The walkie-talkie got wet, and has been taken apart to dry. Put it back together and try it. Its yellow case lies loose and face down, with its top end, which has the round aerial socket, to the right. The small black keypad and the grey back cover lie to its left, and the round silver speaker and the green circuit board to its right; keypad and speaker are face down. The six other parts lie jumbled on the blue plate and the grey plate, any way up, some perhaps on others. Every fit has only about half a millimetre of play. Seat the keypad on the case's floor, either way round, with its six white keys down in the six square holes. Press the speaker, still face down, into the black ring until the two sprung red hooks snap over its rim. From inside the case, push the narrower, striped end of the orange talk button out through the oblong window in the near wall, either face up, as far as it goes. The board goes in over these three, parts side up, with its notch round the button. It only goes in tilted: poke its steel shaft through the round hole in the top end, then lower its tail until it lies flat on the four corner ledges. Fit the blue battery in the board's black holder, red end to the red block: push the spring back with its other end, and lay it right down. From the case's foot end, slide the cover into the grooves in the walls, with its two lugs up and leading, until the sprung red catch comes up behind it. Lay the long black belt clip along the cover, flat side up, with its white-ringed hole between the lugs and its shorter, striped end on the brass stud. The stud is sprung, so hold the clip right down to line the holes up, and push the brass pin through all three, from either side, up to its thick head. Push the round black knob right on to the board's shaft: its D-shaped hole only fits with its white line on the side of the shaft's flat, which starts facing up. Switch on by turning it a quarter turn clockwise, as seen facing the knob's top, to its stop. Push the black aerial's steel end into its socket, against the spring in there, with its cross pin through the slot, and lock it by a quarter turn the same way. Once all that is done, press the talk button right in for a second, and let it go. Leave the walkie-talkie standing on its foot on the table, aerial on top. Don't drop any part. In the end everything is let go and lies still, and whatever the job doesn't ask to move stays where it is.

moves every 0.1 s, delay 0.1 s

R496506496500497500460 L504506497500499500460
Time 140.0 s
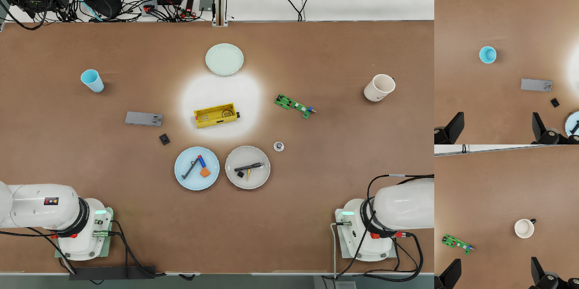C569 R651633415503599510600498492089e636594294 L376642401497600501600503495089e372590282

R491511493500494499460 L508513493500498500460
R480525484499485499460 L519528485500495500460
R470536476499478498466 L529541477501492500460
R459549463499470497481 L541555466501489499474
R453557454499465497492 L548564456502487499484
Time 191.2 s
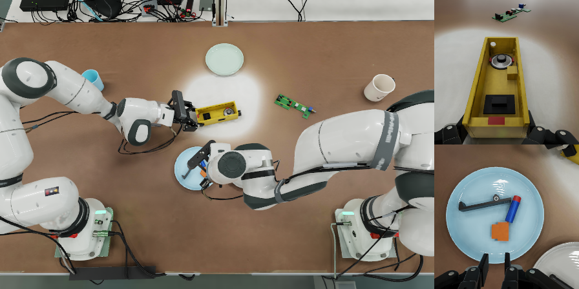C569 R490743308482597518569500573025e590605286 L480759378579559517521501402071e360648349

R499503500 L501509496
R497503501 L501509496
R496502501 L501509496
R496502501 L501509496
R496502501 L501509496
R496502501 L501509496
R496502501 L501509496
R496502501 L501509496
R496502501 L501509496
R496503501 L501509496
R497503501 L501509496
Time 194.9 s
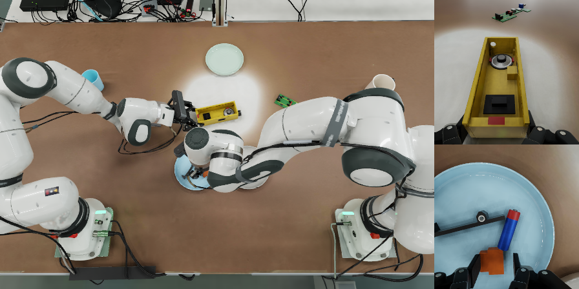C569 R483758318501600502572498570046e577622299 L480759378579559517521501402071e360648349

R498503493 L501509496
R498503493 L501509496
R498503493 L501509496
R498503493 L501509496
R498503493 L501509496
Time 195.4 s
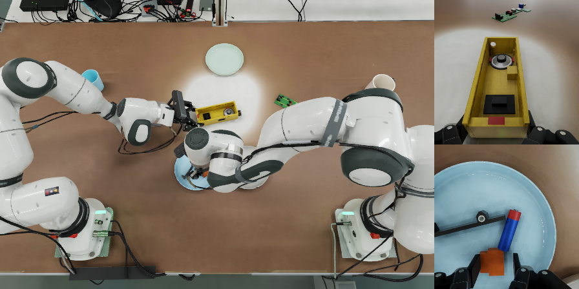C569 R483759317501600502572498570046e576622299 L480759378579559517521501402071e360648349

R498503493 L501509496
R498504493 L501509496
R499504493 L501509496
R499504494 L501509496
R499503494 L501509496
R498502494 L501509496
R498501494 L501509496
R498501494 L501509496
R499501495 L501509496
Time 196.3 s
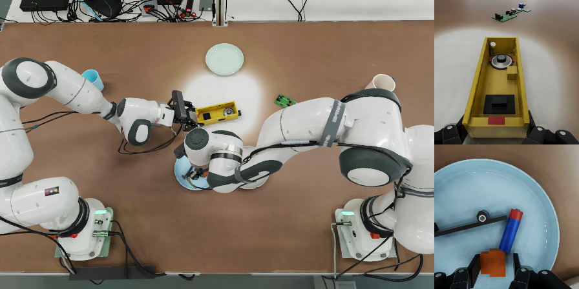C569 R483760317501600500571499570046e576623299 L480759378579559517521501402071e360648349

R499500497 L501509496
L501509496
L501509496
L501509496
L501509496
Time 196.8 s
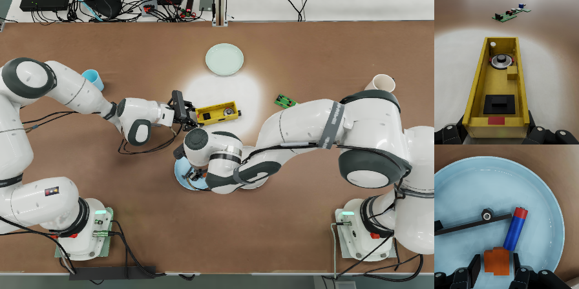C569 R482760316500600500571500570046e575623299 L480759378579559517521501402071e360648349

R501500500500500500460 L501509496
R501500500500500500460 L501509496
R501500500500500500460 L501509496
R501500500500500500468 L501509496
R501500500500500500468 L501509496
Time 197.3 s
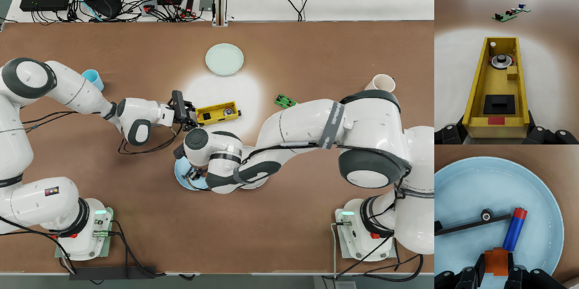C569 R482760316501600500571500570032e576622299 L480759378579559517521501402071e360648349

R501500500500500500468 L501509496
L501509496
L501509496
L501509496
L501509496
L501509496
L501509496
L501509496
L501509496
L501509496
L501509496
L501509496
L501509496
R501496500 L501509496
R501491500 L501509496
R501481500 L501509496
R501470500500499500490 L501509496
R504460504500493500490 L501509496
R509454508500487499490 L501509496
R515459515500476499490 L501509496
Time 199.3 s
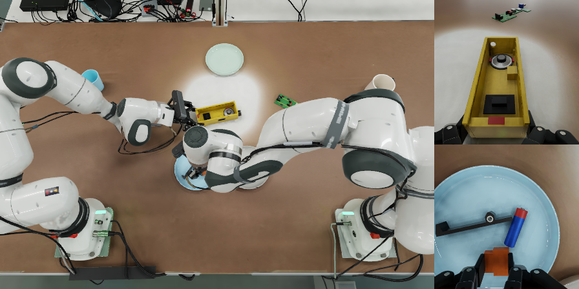C569 R481752318499600501564500577032e579620299 L480759378579559517521501402071e360648349

R521467520499467499490 L501509496
R526479526499459498490 L501509496
R530487529500454498490 L501509496
R530492531501451498490 L501509496
R530493532502449499490 L501509496
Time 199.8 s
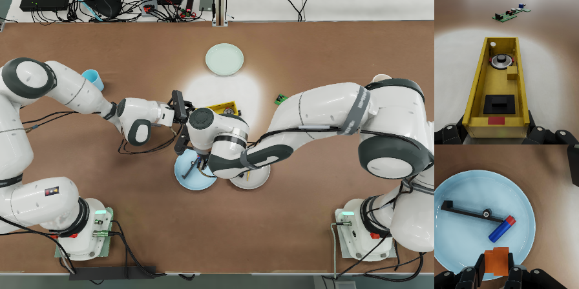C569 R487747327499600498521502598032e585616303 L480759378579559517521501402071e360648349

R529494533503448499490 L501509496
R528495533503448499490 L501509496
R526501533504449499490 L501509496
R525507532504451499490 L501509496
R521514526503458500490 L501509496
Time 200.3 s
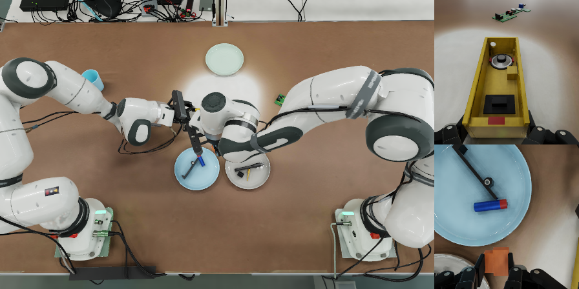C569 R497748340500600498456502590032e590616310 L480759378579559517521501402071e360648349

R515520520502465500490 L501509496
R508520513502477500490 L501509496
R502518507502486501490 L501509496
R497515504502492501490 L501509496
R494513504502495501490 L501509496
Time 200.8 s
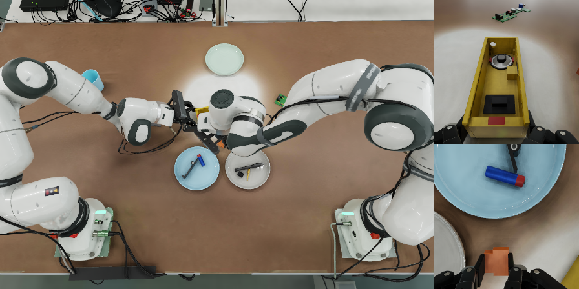C569 R501755345500600498432502573032e592618315 L480759378579559517521501402071e360648349

R495511504502497500490 L501509496
R496509505503498500490 L501509496
R496508506503498500490 L501509496
R496506507503498500490 L501509496
R496505507503499500490 L501509496
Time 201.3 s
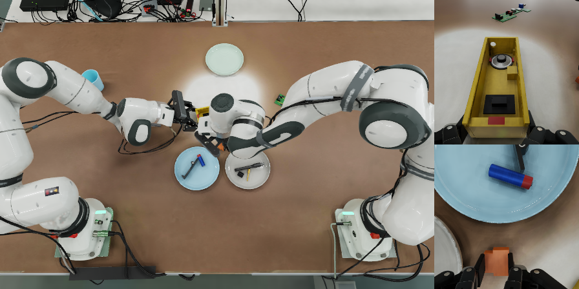C569 R502759344500600497430502571032e591620316 L480759378579559517521501402071e360648349

R496504508503499500490 L501509496
R496504508503499500490 L501509496
R496503508503499500490 L501509496
R496502508504499500490 L501509496
R495501508504499500490 L501509496
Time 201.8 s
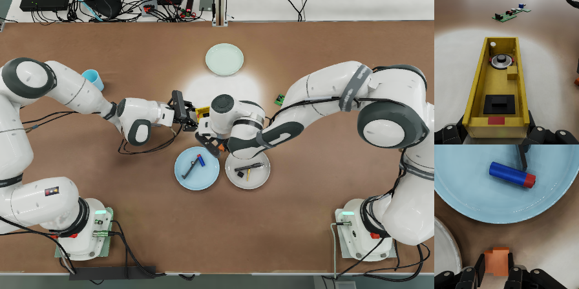C569 R502760344501600497430502571032e590621317 L480759378579559517521501402071e360648349

R495501508503499500490 L501509496
R495501507503500500490 L501509496
R495501507503500500490 L501509496
R496501506 L501509496
R497501504 L501509496
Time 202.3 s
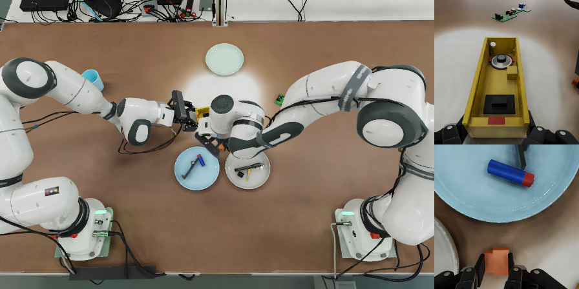C569 R501760345501600499429501570032e590622317 L480759378579559517521501402071e360648349

R498500502 L501509496
L501509496
L501509496
L501509496
L501509496
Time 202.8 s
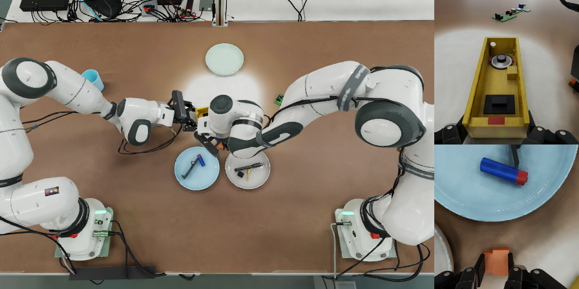C569 R501761346500600500430500571032e590622317 L480759378579559517521501402071e360648349

L501509496
L501509496
L501509496
L501509496
L501509496
L501509496
L501509496
R501499500500500500515 L501509496
R501499500500500500515 L501509496
R501499500500500500515 L501509496
R501499500500500500512 L501509496
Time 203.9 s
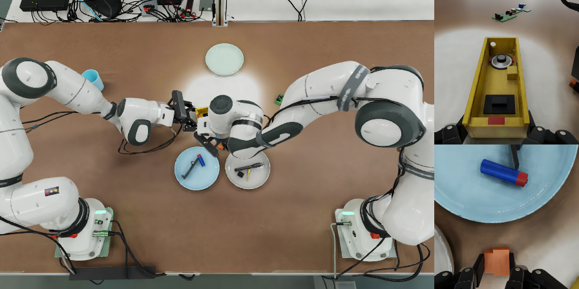C569 R500761346500600500430500571047e590622317 L480759378579559517521501402071e360648349

L501509496
L501509496
L501509496
L501509496
L501509496
L501509496
L501509496
L501509496
L501509496
R501495500 L501509496
R501490500 L501509496
R502482499501504500500 L501509496
R503476499501508501500 L501509496
R505473497501518502500 L501509496
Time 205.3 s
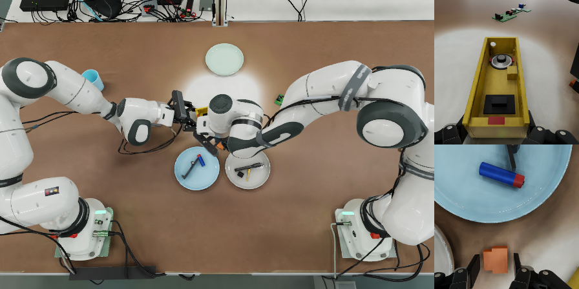C569 R499757347499600501432499573047e591620316 L480759378579559517521501402071e360648349

R508473494501527504500 L501509496
R511478491501538506500 L501509496
R511482490501545508500 L501509496
R511487490501550510500 L501509496
R511489490501552510500 L501509496
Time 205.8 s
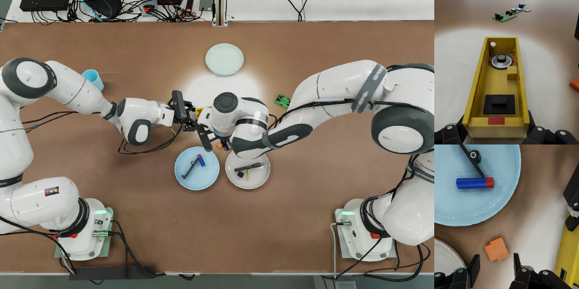C569 R501750346495600507472492596047e594614310 L480759378579559517521501402071e360648349

R510489490500553512500 L501509496
R509488491500553513500 L501509496
R509488492499552514500 L501509496
R509488493498551514500 L501509496
R508491494497545513500 L501509496
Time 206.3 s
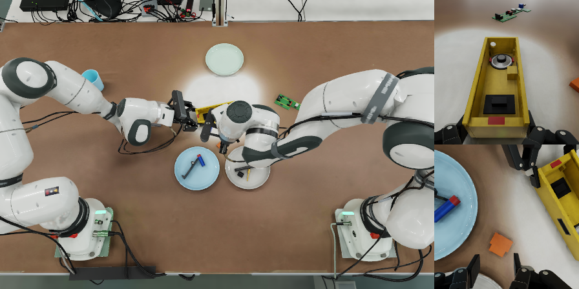C569 R503747344487598515540492591047e594608302 L480759378579559517521501402071e360648349

R506494496497538512500 L501509496
R504497497498527509500 L501509496
R502500499498518506500 L501509496
R501500499499510504500 L501509496
R500499500499506503500 L501509496
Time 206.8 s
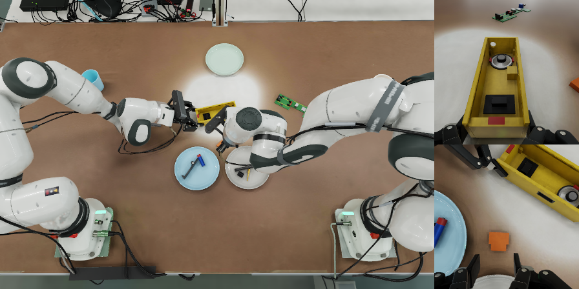C569 R504746343484597518569498573047e595606298 L480759378579559517521501402071e360648349

R500498500499504503500 L501509496
R500498500499502502500 L501509496
L501509496
L501509496
L501509496
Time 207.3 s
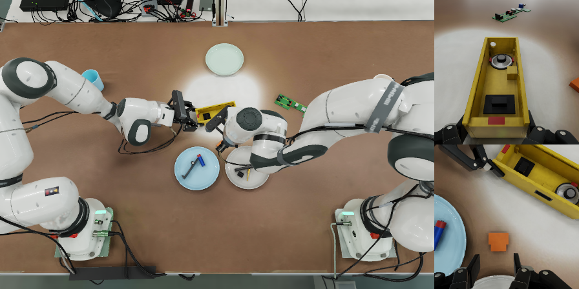C569 R504746343483597518571499570047e594606298 L480759378579559517521501402071e360648349

L501509496
R501498499 L501509496
L501509496
L501509496
L501509496
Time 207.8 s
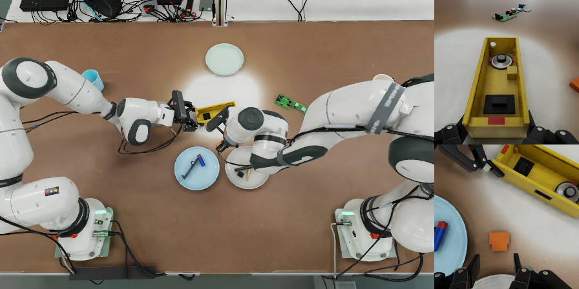C569 R504746343482597518571500570047e594606297 L480759378579559517521501402071e360648349

L501509496
L501509496
L501509496
R496502503500501500509 L501509496
R493503506500501500509 L501509496
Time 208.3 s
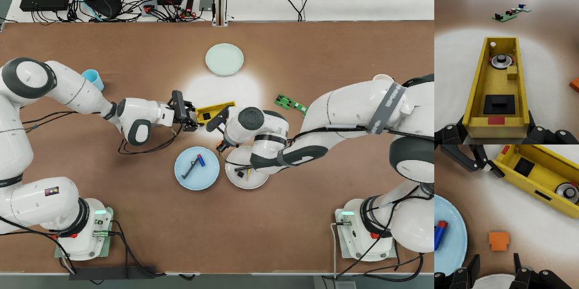C569 R504746343482597518571500571047e595606297 L480759378579559517521501402071e360648349

R490506509500502500509 L501509496
R487509511 L501509496
R484514513 L501509496
R481520514 L501509496
R481527513 L501509496
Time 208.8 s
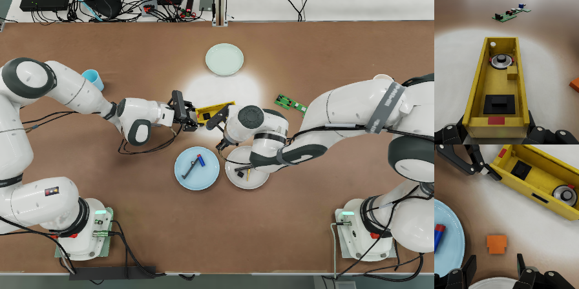C569 R503747345482597519572500570056e593607298 L480759378579559517521501402071e360648349

R481531512 L501509496
R482531510 L501509496
R483530509 L501509496
R485526509 L501509496
R486522508 L501509496
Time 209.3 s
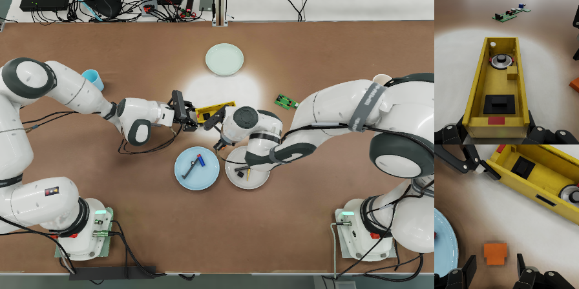C569 R501754347483597518572500570056e589611301 L480759378579559517521501402071e360648349

R487519508 L501509496
R488516507 L501509496
R489515506 L501509496
R489514506 L501509496
R490513506 L501509496
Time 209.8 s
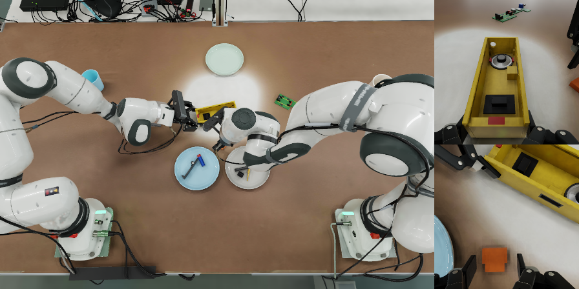C569 R501757347483597518572500570056e587614302 L480759378579559517521501402071e360648349

R490513506 L501509496
R490512506 L501509496
R490512506 L501509496
R490511505 L501509496
R490510505 L501509496
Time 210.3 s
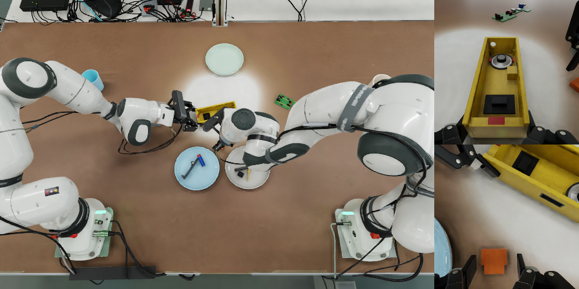C569 R501758348483597517572500570056e586615302 L480759378579559517521501402071e360648349

R490510505 L501509496
R490510505 L501509496
R492509505 L501509496
R494507504 L501509496
R497504503 L501509496
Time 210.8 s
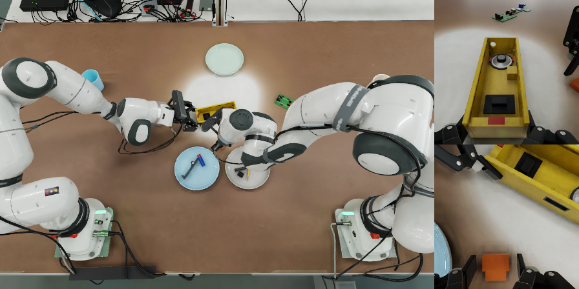C569 R499760349483597518571500570056e584616303 L480759378579559517521501402071e360648349

L501509496
R501498500 L501509496
R502496499 L501509496
R502497499 L501509496
R502497499 L501509496
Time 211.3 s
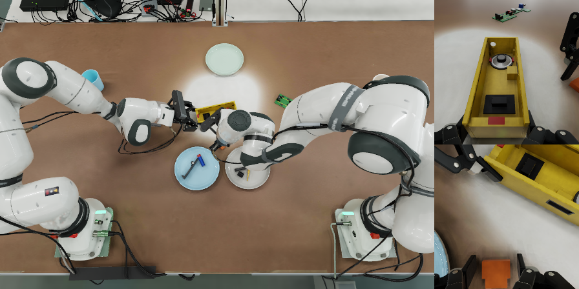C569 R498761349482597518572500570056e583618304 L480759378579559517521501402071e360648349

R502497499 L501509496
R502497499 L501509496
R502497499 L501509496
R502497499 L501509496
R502497499 L501509496
R503498499 L501509496
R503499498 L501509496
R504500498 L501509496
R504500498 L501509496
R503500498 L501509496
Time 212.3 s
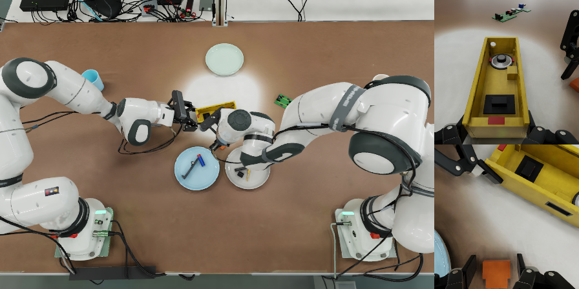C569 R498761349482597519572500570056e584617304 L480759378579559517521501402071e360648349

R502500499 L501509496
L501509496
L501509496
L501509496
L501509496
R500500500500501500460 L501509496
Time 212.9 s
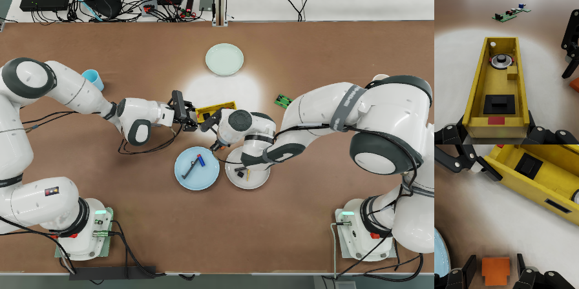C569 R498761349482597518572500570056e584617303 L480759378579559517521501402071e360648349

R500500500500501500460 L501509496
R500500500500501500460 L501509496
R500500500500500500460 L501509496
R500500500500500500465 L501509496
R500500500500500500465 L501509496
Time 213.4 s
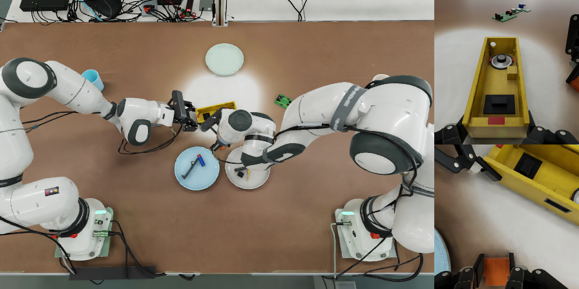C569 R498761349482597518572500569035e584617303 L480759378579559517521501402071e360648349

R500500500500500500465 L501509496
L501509496
L501509496
L501509496
L501509496
L501509496
L501509496
L501509496
L501509496
L501509496
L501509496
L501509496
L501509496
R500496500 L501509496
R500491500 L501509496
R501481500 L501509496
R503471499 L501509496
R503464509500504500490 L501509496
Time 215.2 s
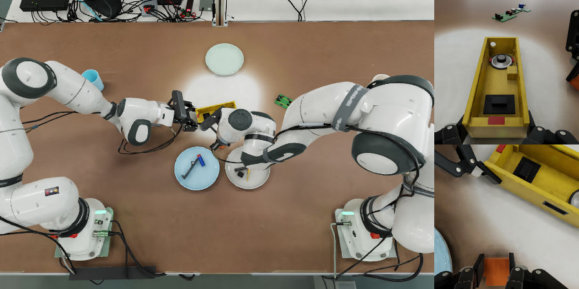C569 R498757350482596519573499569035e585615303 L480759378579559517521501402071e360648349

R503461518499508500490 L501509496
R503466540499516500490 L501509496
R501472558498522500490 L501509496
R496484573499526501490 L501509496
R491494581499528502490 L501509496
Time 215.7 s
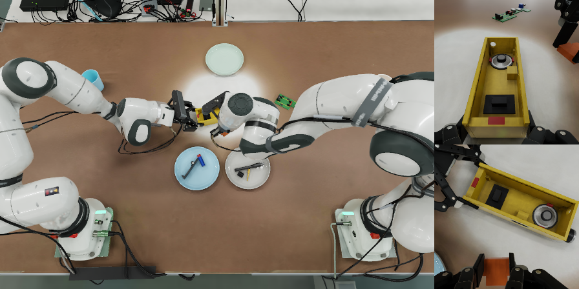C569 R502743364488596524584497554035e590611302 L480759378579559517521501402071e360648349

R487506570499524502490 L501509496
R484518557499520502490 L501509496
R483525535498513502490 L501509496
R483527520497508502490 L501509496
R484522509497504501490 L501509496
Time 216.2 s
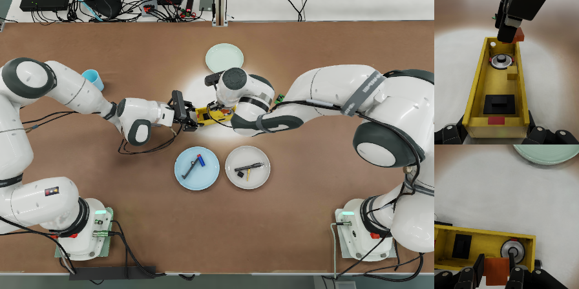C569 R502743384493596529594497533035e587616306 L480759378579559517521501402071e360648349

R486515506497502501490 L501509496
R487509504498502502490 L501509496
R488507504498501502490 L501509496
R489507503498501502490 L501509496
R490507503498501501490 L501509496
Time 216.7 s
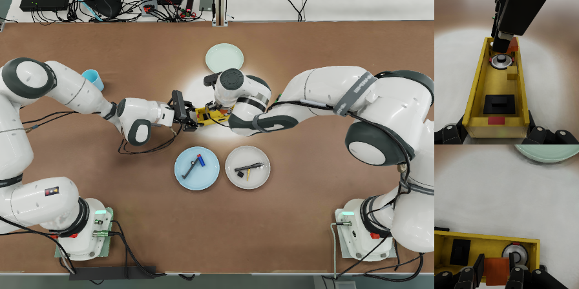C569 R501745384493596528595497532035e585619308 L480759378579559517521501402071e360648349

R490507502 L501509496
R492507502 L501509496
R495505500 L501509496
R498503500 L501509496
L501509496
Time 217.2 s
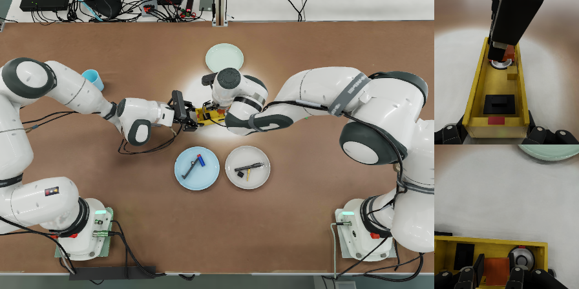C569 R498748385493596527595499531035e583621309 L480759378579559517521501402071e360648349

R501497499 L501509496
R502497499 L501509496
R502497499 L501509496
R502498499 L501509496
R502498498 L501509496
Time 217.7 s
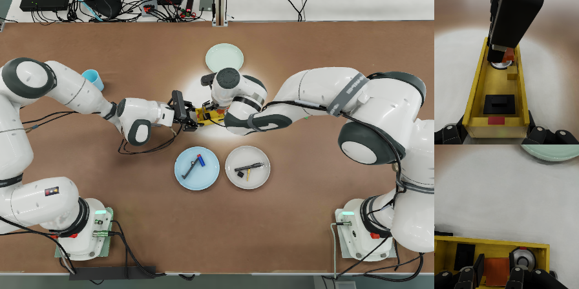C569 R498747385493596527595498532035e583621309 L480759378579559517521501402071e360648349

R502498499 L501509496
R502498499 L501509496
R502498499 L501509496
R502498499 L501509496
R502498498 L501509496
R502499498 L501509496
R502499498 L501509496
R502500498 L501509496
R502501498 L501509496
R502501498 L501509496
L501509496
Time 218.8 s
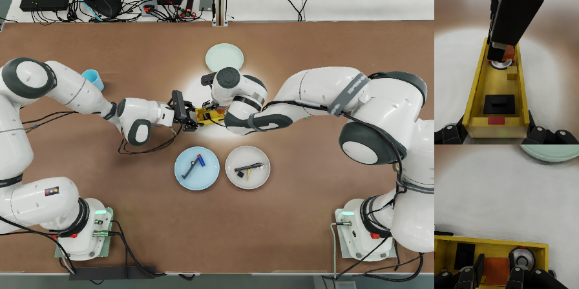C569 R498747385493596527595498532035e583621309 L480759378579559517521501402071e360648349

L501509496
L501509496
L501509496
L501509496
L501509496
L501509496
R498503502 L501509496
R498506503499500501490 L501509496
R498511503 L501509496
R498516504498499501490 L501509496
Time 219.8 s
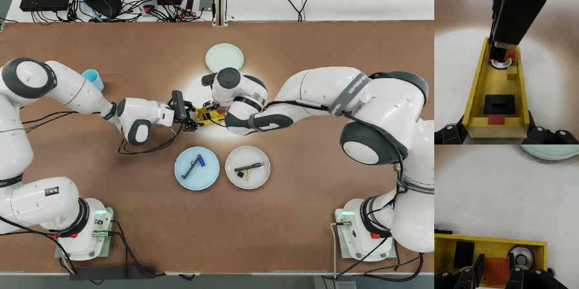C569 R499747385493596526595498531035e584621309 L480759378579559517521501402071e360648349

R498518504 L501509496
R497520505 L501509496
R496519505 L501509496
R495517504 L501509496
R495515504 L501509496
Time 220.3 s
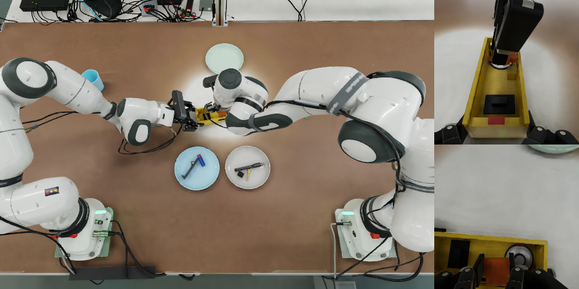C569 R500751384493597525595499532035e583622310 L480759378579559517521501402071e360648349

R495513504 L501509496
R495511504 L501509496
R495510504 L501509496
R495509504 L501509496
R495509504 L501509496
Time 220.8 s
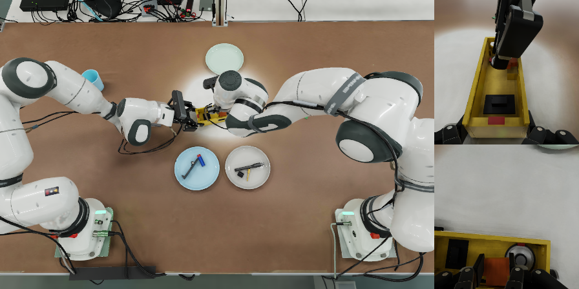C569 R500753384493597525595499532035e583623311 L480759378579559517521501402071e360648349

R495508503 L501509496
R496506503 L501509496
R496503503 L501509496
R496500502 L501509496
R496500501 L501509496
